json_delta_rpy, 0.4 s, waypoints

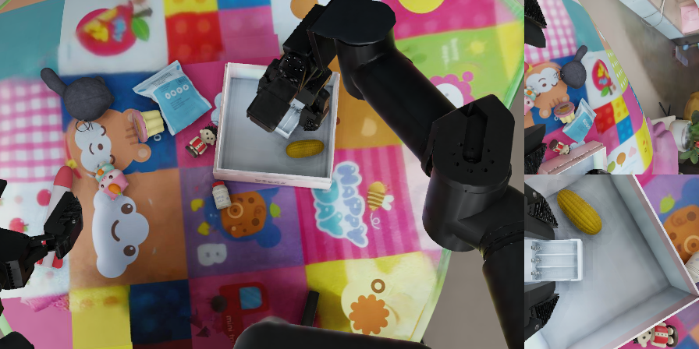R 511 -40 29, -12 12 -99, 65 76 1, 48. L 378 328 246, 79 -22 -57, -28 -96 -1, 82. Camera 160 43 1133, 22 -2 -98, -10 -99 0

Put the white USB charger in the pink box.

{"right": {"position": {"x": 0.2, "y": -2.8, "z": -8.5}, "rotation": {"roll": -0.2, "pitch": 0.6, "yaw": -0.3}, "grip": 0.72}}
